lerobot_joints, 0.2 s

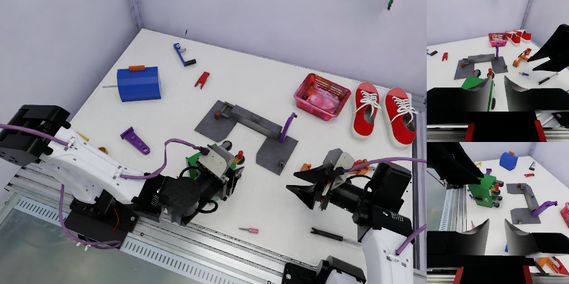R joints -5 46 27 -24 -75 -43, 185 -161 163, 26 95 -19, 96 -26 1, 38. L joints -87 78 33 39 -64 -8, 165 -15 189, 92 -39 -5, -39 -92 3, 32. Camera -153 -67 800, 50 17 -85, 33 -94 1
{"right_j1.pos": -4.9, "right_j2.pos": 46.4, "right_j3.pos": 26.7, "right_j4.pos": -24.2, "right_j5.pos": -75.0, "right_j6.pos": -43.4, "right_grip.pos": 43, "left_j1.pos": -87.1, "left_j2.pos": 78.2, "left_j3.pos": 32.8, "left_j4.pos": 38.7, "left_j5.pos": -64.3, "left_j6.pos": -7.9, "left_grip.pos": 36}

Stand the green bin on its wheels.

{"right_j1.pos": -4.9, "right_j2.pos": 46.4, "right_j3.pos": 26.7, "right_j4.pos": -24.2, "right_j5.pos": -75.0, "right_j6.pos": -43.4, "right_grip.pos": 42, "left_j1.pos": -95.2, "left_j2.pos": 71.9, "left_j3.pos": 37.8, "left_j4.pos": 5.4, "left_j5.pos": -68.8, "left_j6.pos": -27.5, "left_grip.pos": 36}
